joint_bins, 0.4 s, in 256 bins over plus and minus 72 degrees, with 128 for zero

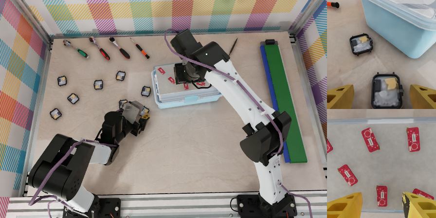R joints 35 129 132 -74 6 25, 430 -40 170, 32 9 -94, 14 -99 -5, 41. L joints -19 102 23 51 12 7, 353 142 35, 74 -49 -47, -56 -83 -1, 57. Camera 28 38 902, 36 1 -93, -2 -100 -2

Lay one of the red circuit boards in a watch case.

128 128 127 129 128 128 111 128 128 128 128 128 128 155
